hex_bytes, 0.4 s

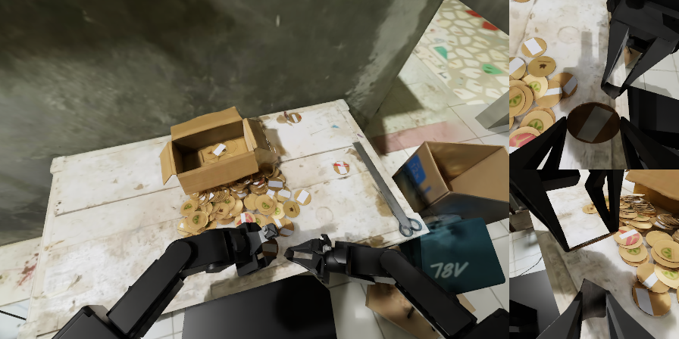R 101 618 98, -86 46 19, 24 5 97, 22. L 36 587 110, 69 70 17, 29 -5 -96, 54. Base. Camera 688, 0 87 49, 100 -1 0

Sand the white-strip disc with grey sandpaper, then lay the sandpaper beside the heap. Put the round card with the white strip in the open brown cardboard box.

80A7EF847868872787D8286282083D772A358CC836800800800
